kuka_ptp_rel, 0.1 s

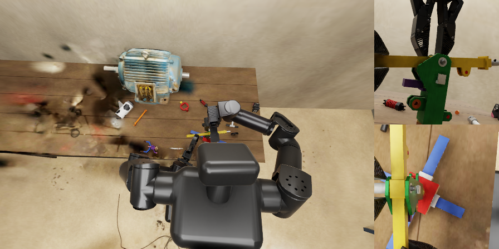R joints -60 -26 81 -96 34 -32 90, 336 -38 158, 0 -8 -100, -16 98 -7, 22. L joints -18 34 -102 -94 -18 47 75, 284 44 129, 93 -35 10, 4 -17 -98, 16. Camera 50 92 1179, 29 2 -96, 8 -100 0

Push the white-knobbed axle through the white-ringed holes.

R: PTP_REL {A1 -2.30, A2 -0.36, A3 1.37, A4 -1.10, A5 -2.12, A6 1.23, A7 -0.22}
R: GRIP(23.2)
L: GRIP(0.0)
